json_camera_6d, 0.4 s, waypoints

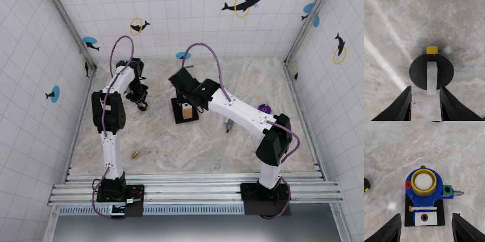R 21 -127 872, -10 -26 96, 99 -16 6, 49. L -210 -94 1076, 3 51 86, 47 -76 44, 27. Camera 945, -4 -49 -87
{"right": {"position": [0.021, -0.127, 0.872], "rotation": [-0.137, -0.951, -0.276, 0.986, -0.159, 0.058], "gripper": 0.049}, "left": {"position": [-0.210, -0.094, 1.076], "rotation": [-0.882, -0.388, 0.266, 0.470, -0.764, 0.442], "gripper": 0.027}}

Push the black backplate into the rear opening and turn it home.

{"right": {"position": [0.021, -0.127, 0.872], "rotation": [-0.138, -0.951, -0.276, 0.985, -0.160, 0.060], "gripper": 0.048}, "left": {"position": [-0.208, -0.093, 1.094], "rotation": [-0.883, -0.392, 0.259, 0.468, -0.781, 0.412], "gripper": 0.026}}
